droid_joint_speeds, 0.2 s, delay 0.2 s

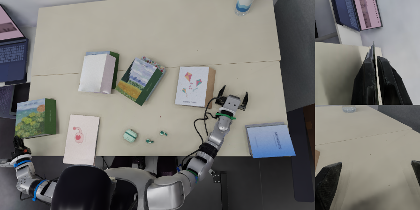R joints -17 -25 -27 35 15 -3 8, 349 -409 35, 89 -40 -21, -39 -92 5, 82. L joints 6 42 70 40 -87 44 -18, 168 532 89, 85 51 -15, 29 -21 93, 4. Camera 134 -206 870, 19 14 -97, -1 -99 -15

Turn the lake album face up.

[0.00, 0.00, 0.00, 0.00, 0.00, 0.00, 0.00, 0.00, 0.00, -0.01, -0.01, -0.01, 0.00, -0.01, -0.01, 1.00]
